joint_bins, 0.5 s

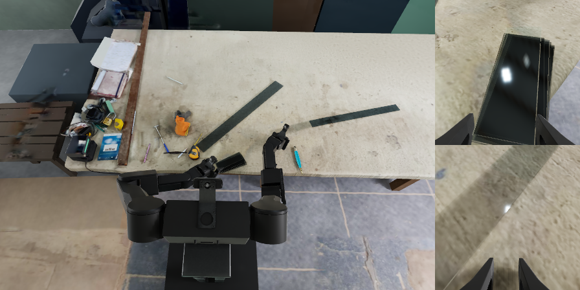R joints -32 14 8 -54 -12 -37 38, 588 -414 14, 57 -52 -63, -61 -78 9, 20. L joints 39 -29 -88 100 47 24 -13, 392 -33 44, 56 -69 -46, -78 -63 0, 50. Camera -190 -35 1278, 50 1 -87, 2 -100 0

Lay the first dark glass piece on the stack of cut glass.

128 128 128 128 128 128 128 51 128 128 128 128 128 128 128 108
